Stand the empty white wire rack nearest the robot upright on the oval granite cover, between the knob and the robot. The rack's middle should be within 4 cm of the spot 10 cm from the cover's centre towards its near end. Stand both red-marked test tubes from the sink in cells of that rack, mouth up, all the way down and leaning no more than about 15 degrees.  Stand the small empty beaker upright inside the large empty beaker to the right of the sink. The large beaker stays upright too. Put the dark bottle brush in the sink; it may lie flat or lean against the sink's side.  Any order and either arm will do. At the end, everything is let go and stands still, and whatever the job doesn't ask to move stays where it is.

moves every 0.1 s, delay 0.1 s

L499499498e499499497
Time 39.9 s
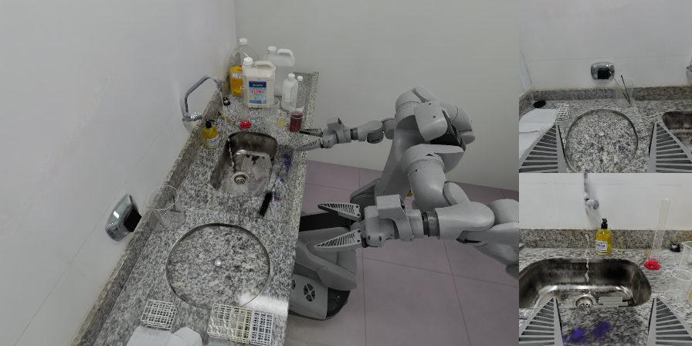C549 R547723496409535522523498597119e708686456 L540664344409536519521501598119e687669327

L495495493501501501500e497497490
L490491484e493494480
L484489477502501502500e488491470
L476494469503500501500e483490464
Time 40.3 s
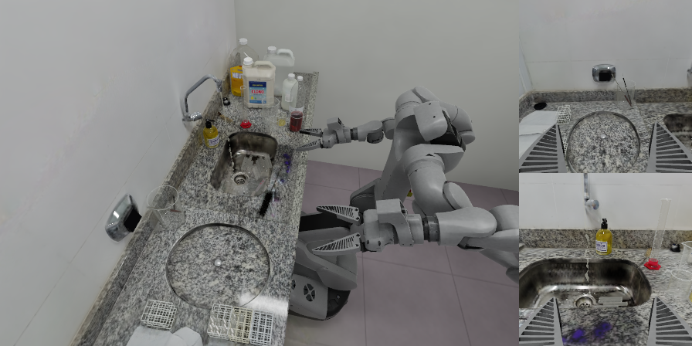C549 R547723496409535522523498597119e708686456 L537662339409535520522500598119e685667322

L470503463503500499500e478487459
L464517458503499496500e472484456
L460534457502499492500e468484456
L459552456500498489500e463484458
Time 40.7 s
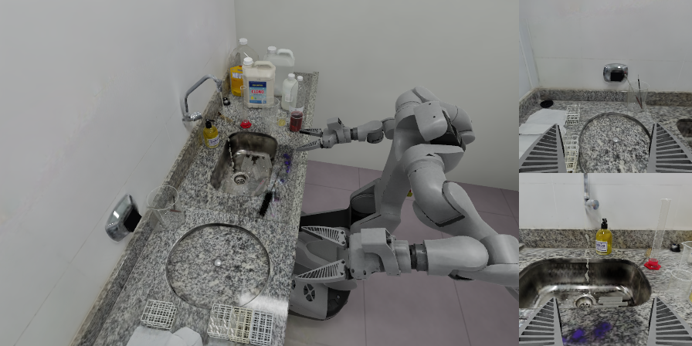C549 R547723496409535522523498597119e708686456 L524667323410538521520495598119e676663306

L462569459499498487500e461487463
L468581464497498485500e461489469
L477586469495498484500e462490474
L487582473493499485500e466491479
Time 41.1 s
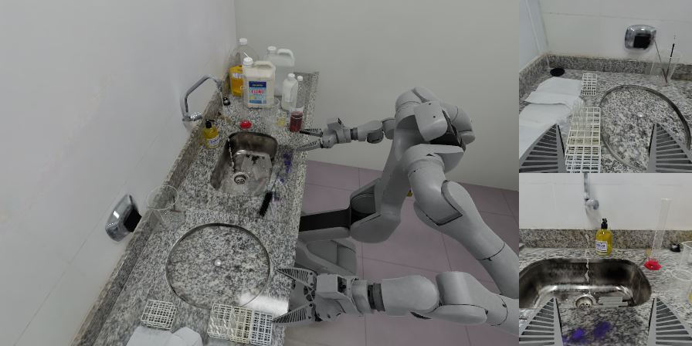C549 R547723496409535522523498597119e708686456 L510697306418555516515494599119e661659292

L494573477493500487500e472493485
L499556483495500490500e478495489
L501533490497500494500e487497494
L500513496498500498500e494499497
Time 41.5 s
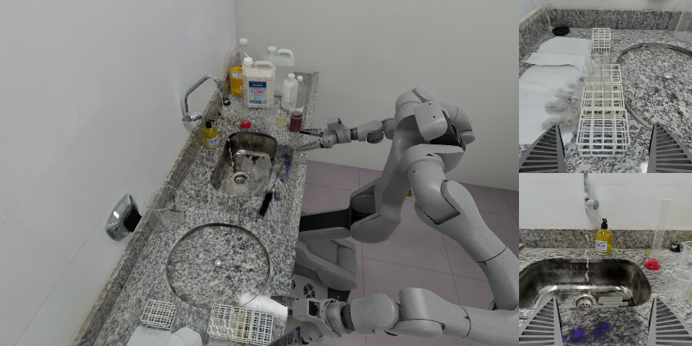C549 R547723496409535522523498597119e708686456 L509724298429569511514499599119e651656286

L499503499
hold
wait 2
L496504501
L493507501
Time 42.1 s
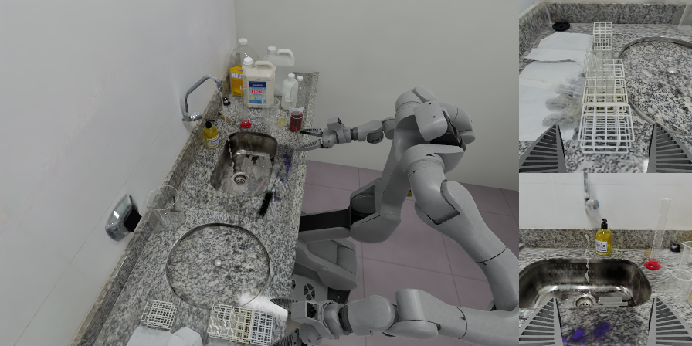C549 R547723496409535522523498597119e708686456 L508726297429570510514500599119e650656286

L491507500
L491506500500501500500
L491505500
L492504500
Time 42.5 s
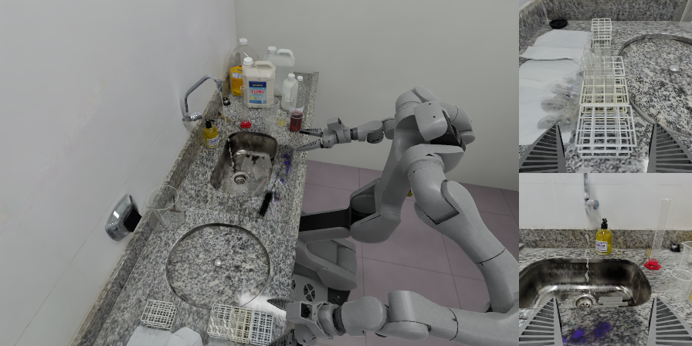C549 R547723496409535522523498597119e708686456 L506729298430571510515500599119e647657285

L494503500
L495503499
L495503499
L494503499
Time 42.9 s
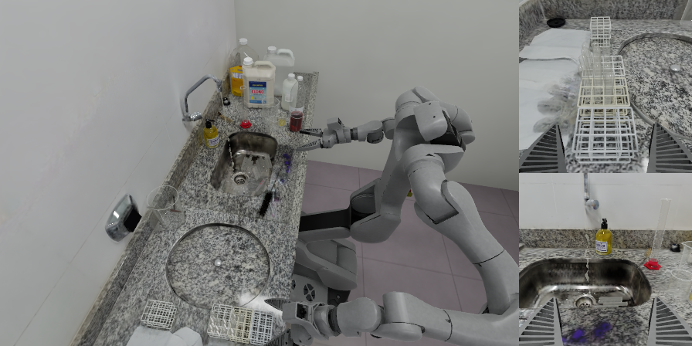C549 R547723496409535522523498597119e708686456 L504731298430571511515500599119e644657284

L494503499
L495502499
L496502499
L496502499
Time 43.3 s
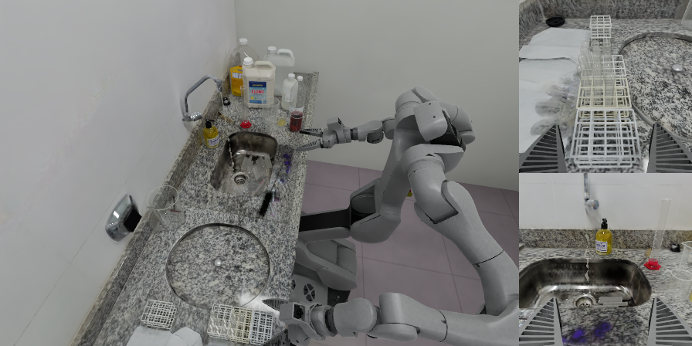C549 R547723496409535522523498597119e708686456 L502733298430571511515500599119e643657284

L496502499
L495502499
L495502499
L496501499
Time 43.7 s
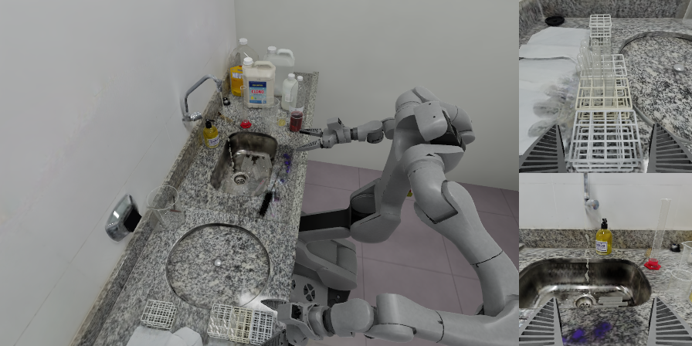C549 R547723496409535522523498597119e708686456 L501734298430571511515500599119e642658283

L496502499
L496502499
L495502499
L496501499
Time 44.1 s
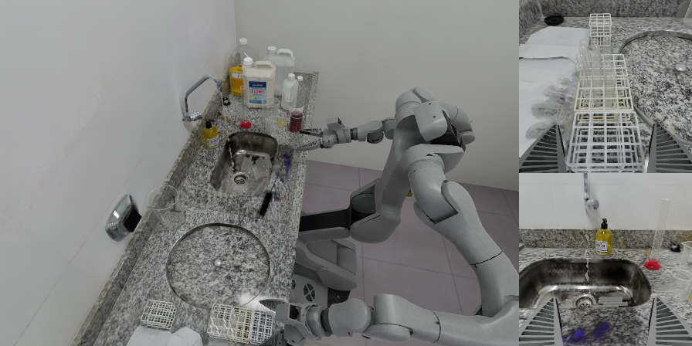C549 R547723496409535522523498597119e708686456 L500735299430571511515500599119e640658283

L498500499500500500495
L499499499500500500495
L499499499500500500492
L500500499500500500492
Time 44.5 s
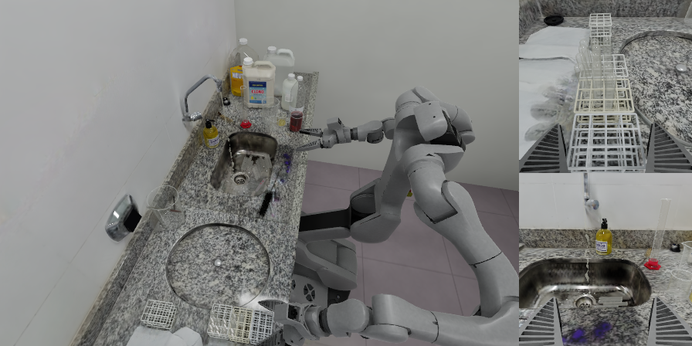C549 R547723496409535522523498597119e708686456 L499735299430571511515500599113e639658283

L500500499500500500492
L500500499500500500492
L500500499500500500492
L500499500500500500492
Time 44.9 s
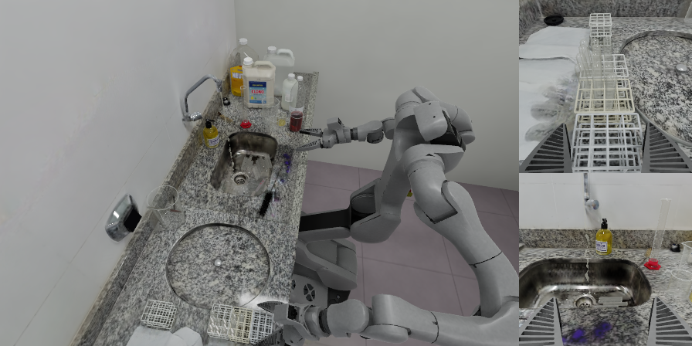C549 R547723496409535522523498597119e708686456 L499735299430571511515500599101e639658283

L500499500500500500492
L500500500500500500492
L500500500500500500492
L500500500500500500495
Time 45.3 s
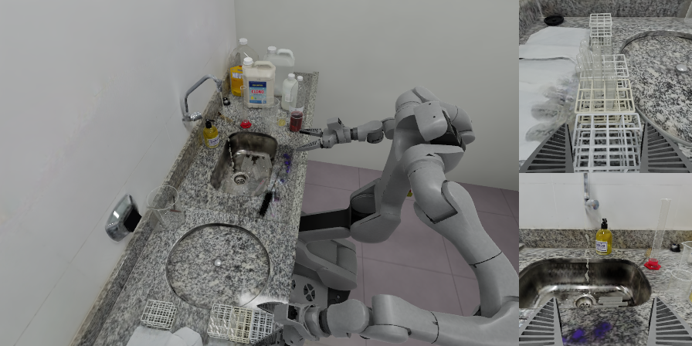C549 R547723496409535522523498597119e708686456 L499735298430571511515500599097e639658283

L500500500500500500495
L500500500500500500506
hold
hold
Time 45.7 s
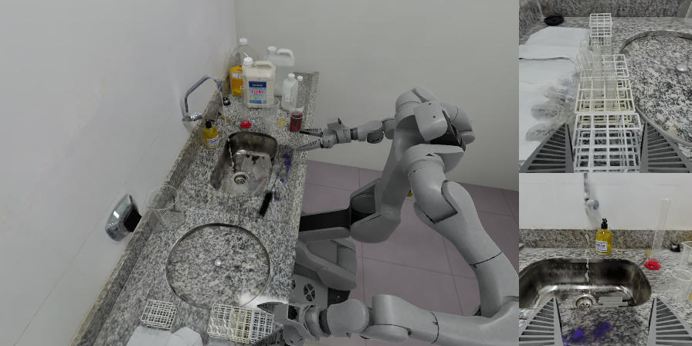C549 R547723496409535522523498597119e708686456 L499735298430571511515500599097e639658283

hold
L503495501
L505489502
L507490503
L507495507
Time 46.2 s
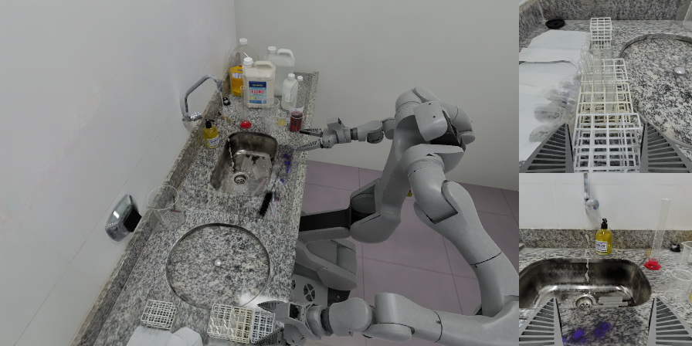C549 R547723496409535522523498597119e708686456 L500732298430570511515501599097e640658283

L507497512
L505497512
L504498512
L504499514
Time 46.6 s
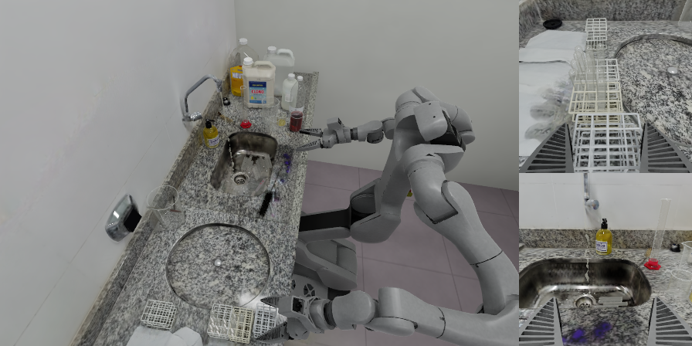C549 R547723496409535522523498597119e708686456 L502731302430571510515501599097e642658283

L504500514
L504502515
L504502516
L503501515
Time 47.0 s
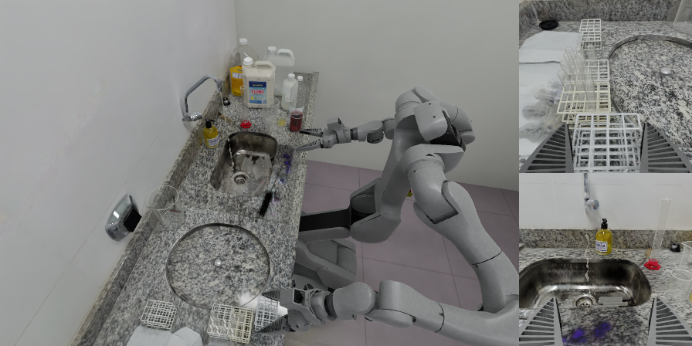C549 R547723496409535522523498597119e708686456 L503731307430571510515501599097e642659284

L503500514
L504501516
L504501515
L503501515
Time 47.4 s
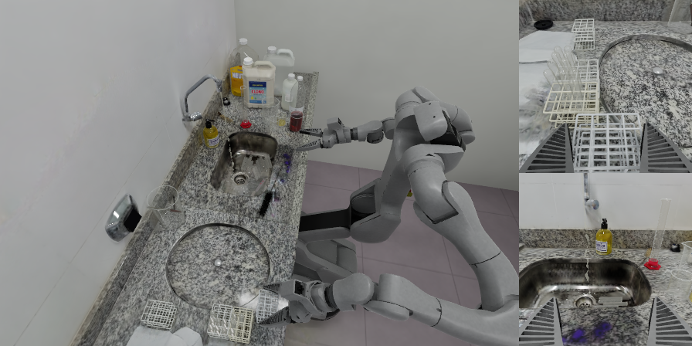C549 R547723496409535522523498597119e708686456 L504731311430571510515501599097e642660284

L503501516501501500500
L502500515
L501499515501502500500
L500500516
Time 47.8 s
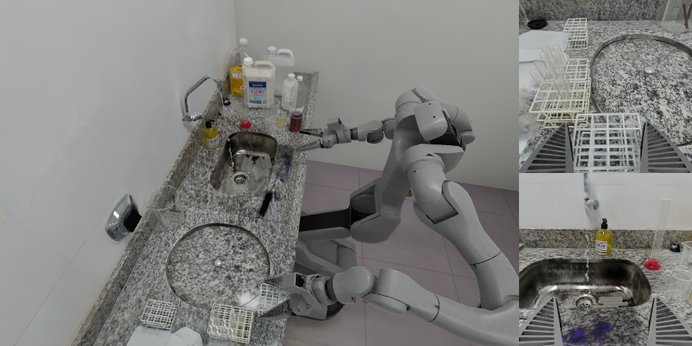C549 R547723496409535522523498597119e708686456 L505731317430571511516500599097e642660284

L500500515500502500500
L499499516500503501500
L498499518501504501500
L497499515500504500500
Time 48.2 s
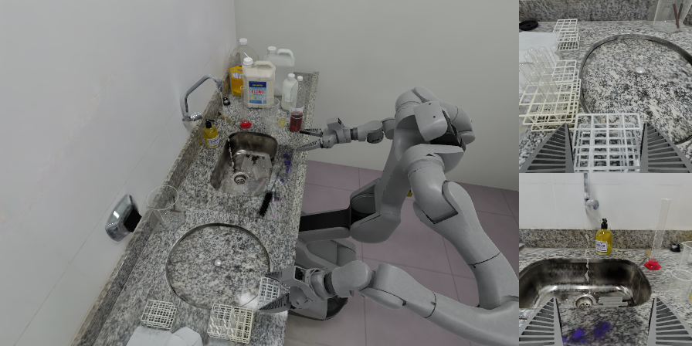C549 R547723496409535522523498597119e708686456 L505731322430571514519500598097e640660283

L496500514500505500500
L496501515500505500500
L496501512500504500500
L494500512500505500500
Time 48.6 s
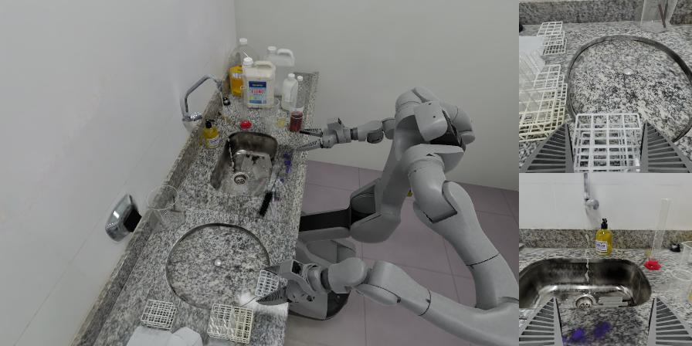C549 R547723496409535522523498597119e708686456 L504731328431571518525500597097e637660283

L492500513500507500500
L493500512500506500500
L492500511500506500500
L491500512500507500500
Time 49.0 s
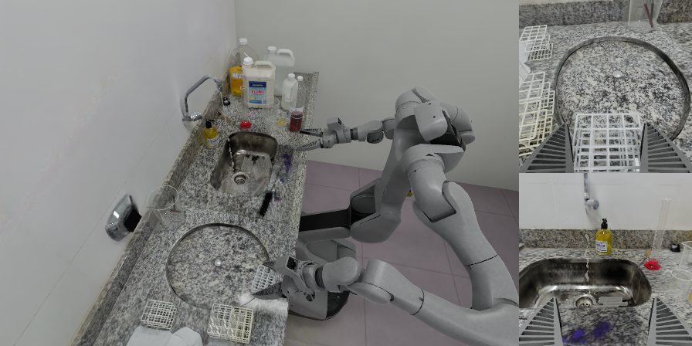C549 R547723496409535522523498597119e708686456 L501731332433571524533500594097e633658282

L492500511500507501500
L491500511500507501500
L491501512500508500500
L491500510500507500500
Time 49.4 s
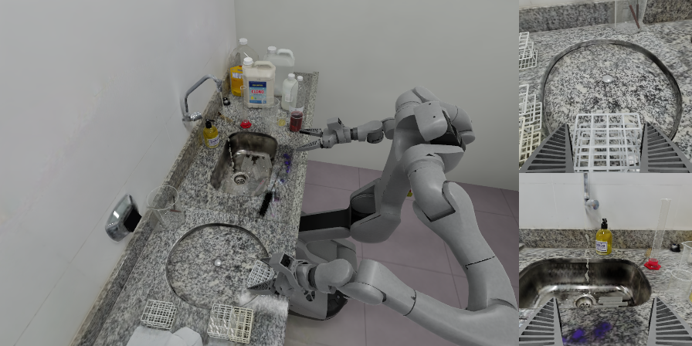C549 R547723496409535522523498597119e708686456 L498731337436570530543500590097e628657281

L491500510500507500500
L490500512500508500500
L491500511500507500500
L491500510500507500500
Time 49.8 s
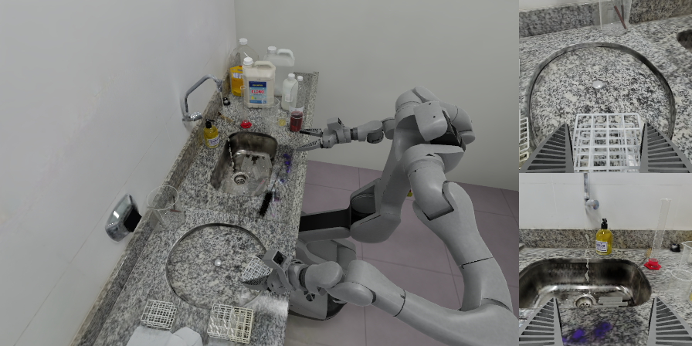C549 R547723496409535522523498597119e708686456 L494731341439571537552500586097e622654281

L491500511500508500500
L491500511500507500500
L491500511500507500500
L490500511500508501500
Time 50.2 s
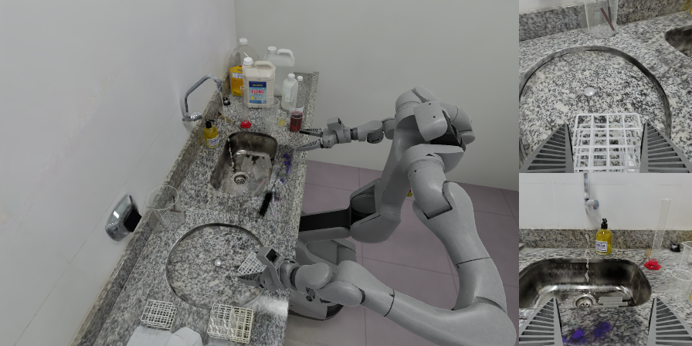C549 R547723496409535522523498597119e708686456 L491732344444571543560500580096e616651281

L491500510500507501500
L492501510500506500500
L493502509500506500500
L493502508500506500500
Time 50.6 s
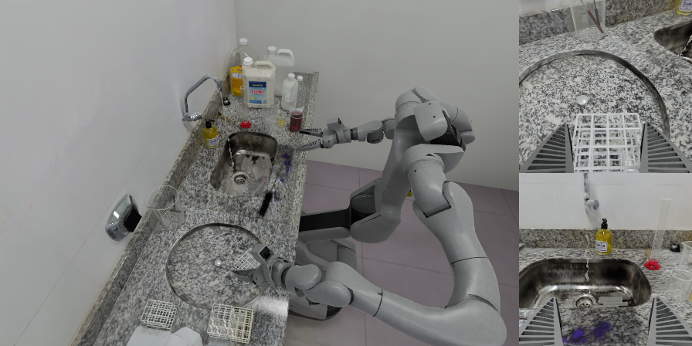C549 R547723496409535522523498597119e708686456 L488732348448571548567500574096e610649282

L494501507500505500500
L495503505500503501500e492505502
L497506504e496508501
L495501503500501501500
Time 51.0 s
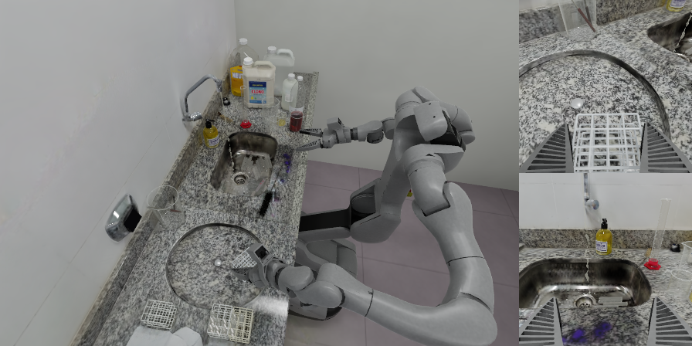C549 R547723496409535522523498597119e708686456 L487734350451571550571500570096e605649283

L496502502500502501500
L498504502
L499505502
L499504501e498508500
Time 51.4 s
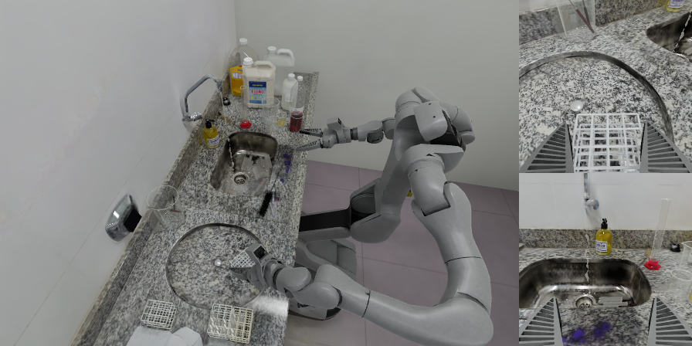C549 R547723496409535522523498597119e708686456 L486735351451570551572500569096e604650283

L499504500e499509500
L497499501
L500502502
L500504501
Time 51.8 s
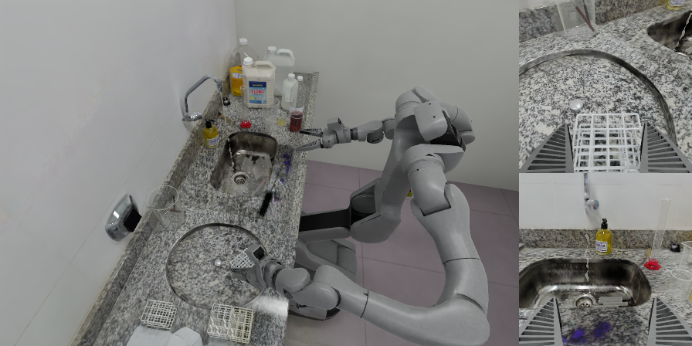C549 R547723496409535522523498597119e708686456 L485737351451570551572500569096e604652283

L500504501
L500505500e500510500
L499505500e500512500
L498500501
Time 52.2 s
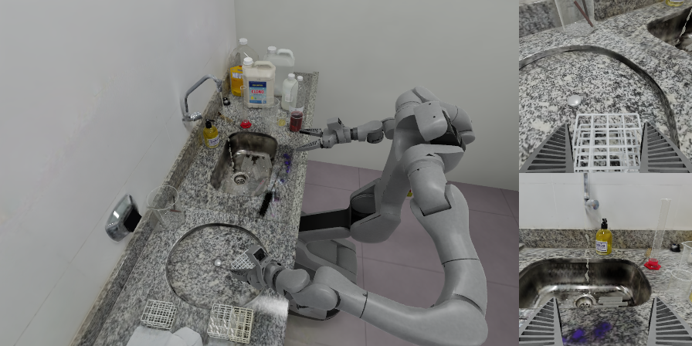C549 R547723496409535522523498597119e708686456 L486740351451571551573500569096e604653283

L499501501
L501503501
hold
hold
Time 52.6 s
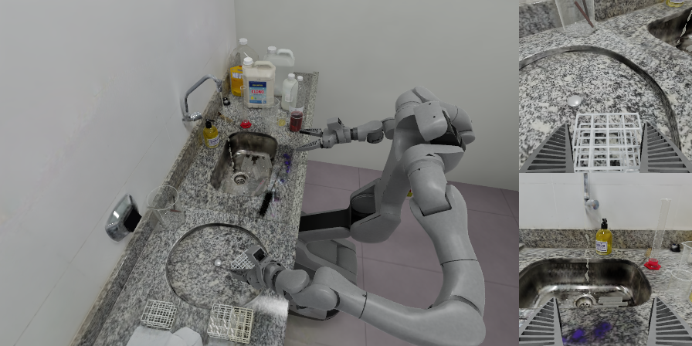C549 R547723496409535522523498597119e708686456 L485740351451570551572500569096e604655283

hold
L500500500500501500524
L500500500500501500524
L500500500500500500515
hold
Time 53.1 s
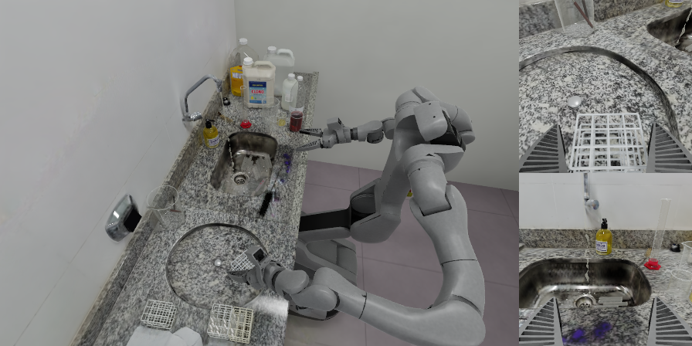C549 R547723496409535522523498597119e708686456 L485740351451570552573500569117e604655283

hold
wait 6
L502496499501500500500e503501499
L506486495503501501500e513504497
L513474485505500502500e528508495
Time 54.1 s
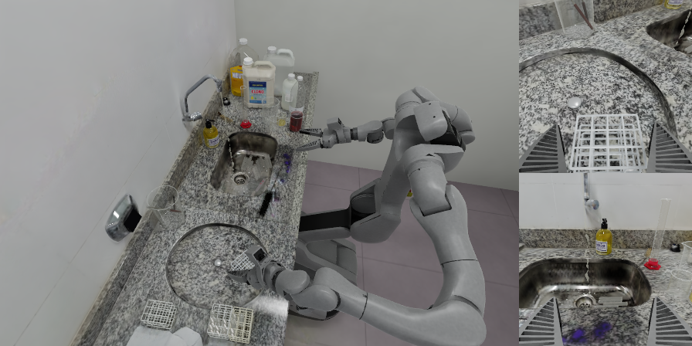C549 R547723496409535522523498597119e708686456 L486738351451569553573500568118e606655283

L522467470506499502500e543511494
L532466456506497502500e554510496
L539468444503495502500e560507500
L545474438500494500500e560503504
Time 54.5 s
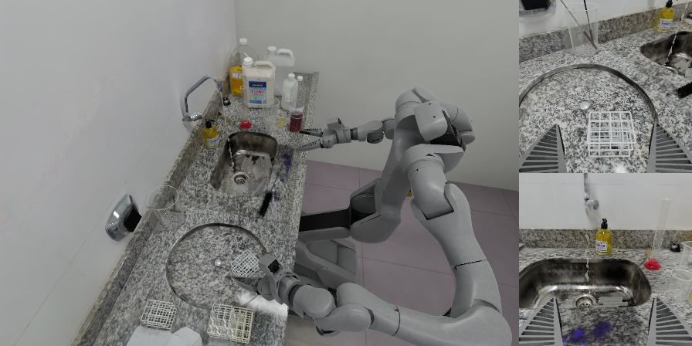C549 R547723496409535522523498597119e708686456 L494721338447562557572498569118e623658281

L547479440499494499500e554499508
L541485450498495499500e544497509
L528494467498496499500e528497507
L512500486e512498503
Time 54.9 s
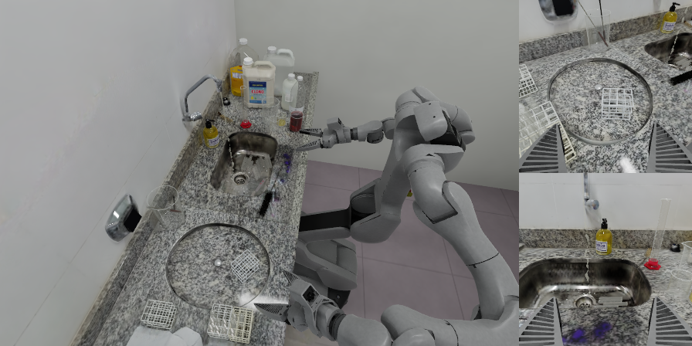C549 R547723496409535522523498597119e708686456 L510712317443563553568500574118e642658283

L504502496
hold
hold
hold
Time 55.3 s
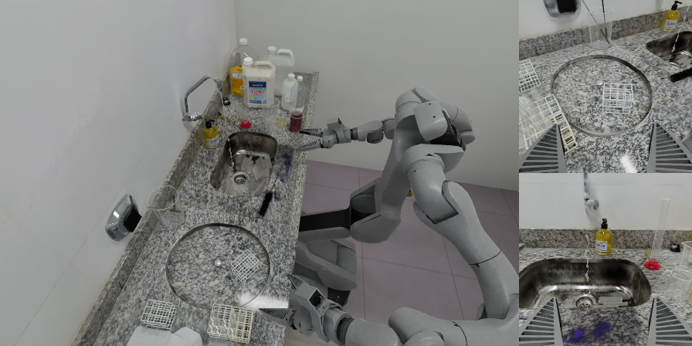C549 R547723496409535522523498597119e707687457 L513712315443564552567500575118e645658284

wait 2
R486503505503494499492
R473507510506489499492
R471507510506489500500
R470506509505488499491
R467507510505486497491
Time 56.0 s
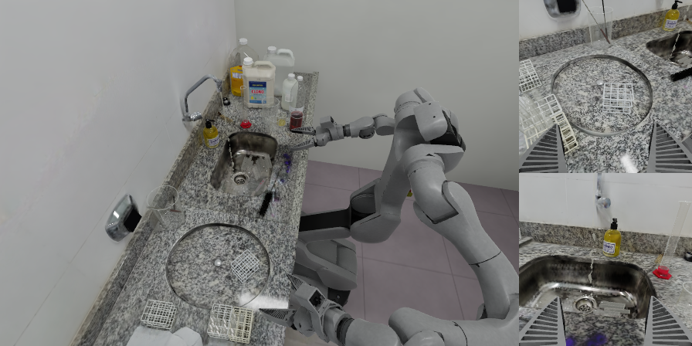C549 R539725499407536512510491599108e700697467 L513712315443564551567500575118e645658284

R471505508505489497500
R470505507503488495490
R467507507502485493490
R476503508502490495495e466506545
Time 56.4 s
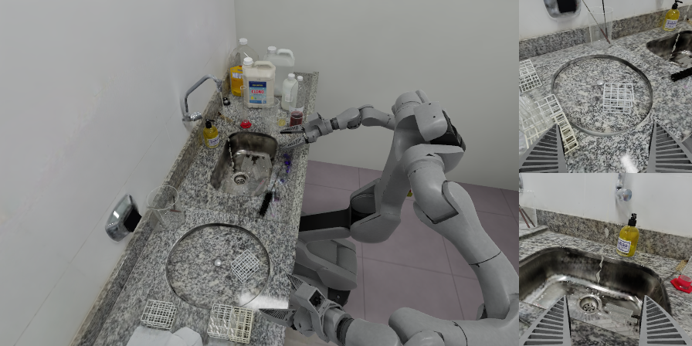C549 R527729502409542497491487599092e686707486 L513712315443564551567500575118e645658284

R479501506501490494490
R476506504499487489490
R474503508498486487485
R477499509498487487491
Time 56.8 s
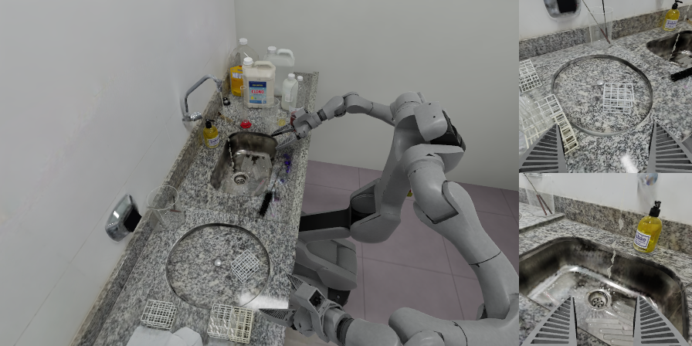C549 R520732503415551483475490596078e671707503 L513712315443564551567500575118e645658284

R482498508497488486486
R484496509497489485490
R487493511499491486487
R489489514500493488493
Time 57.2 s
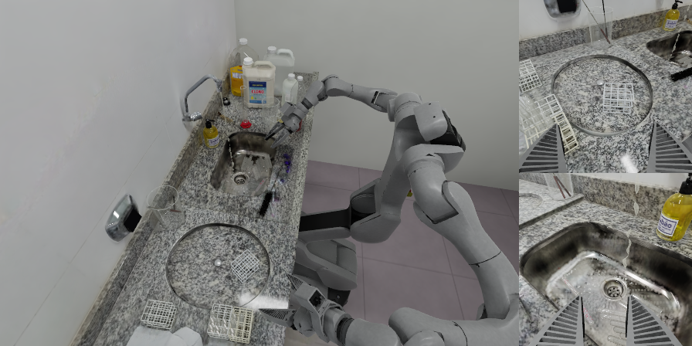C549 R513734503433565465457504590057e648697523 L513712315443564551567500575118e645658284

R491488514500494491491
R492486515500495493495
R493486512500496494493
R492483511500496496500e472487505
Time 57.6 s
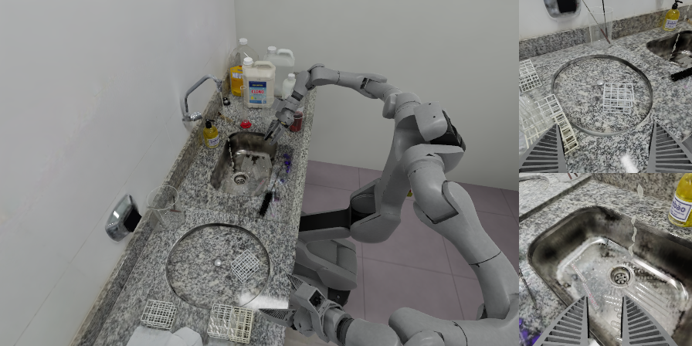C549 R513735506449575458449513585044e634683532 L513712315443564551567500575118e645658284

R492483513501496496492e472492502
R494487509500496495495
R494484512500496495493
R495483514501496495495
